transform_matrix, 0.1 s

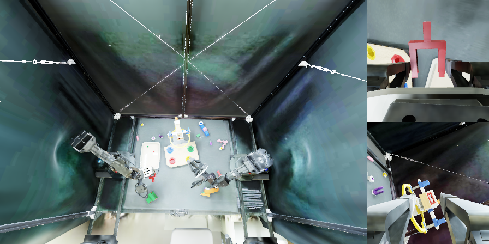R -2 -41 242, 61 78 12, 21 -31 92, 30. L -70 212 148, 9 -40 -91, -23 88 -41, 50. Camera -218 19 1240, 44 -2 -90, 1 -100 2
right matrix: -0.761 0.214 0.612 -0.002 0.540 -0.314 0.781 -0.041 0.360 0.925 0.123 0.242; gripper: 0.030
left matrix: -0.969 -0.230 0.090 -0.070 -0.247 0.885 -0.395 0.212 0.011 -0.405 -0.914 0.148; gripper: 0.050

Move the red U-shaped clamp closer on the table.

right matrix: -0.788 0.301 0.538 -0.002 0.445 -0.326 0.834 -0.035 0.426 0.896 0.123 0.247; gripper: 0.029
left matrix: -0.942 -0.301 0.145 -0.050 -0.333 0.801 -0.498 0.185 0.034 -0.517 -0.855 0.174; gripper: 0.009
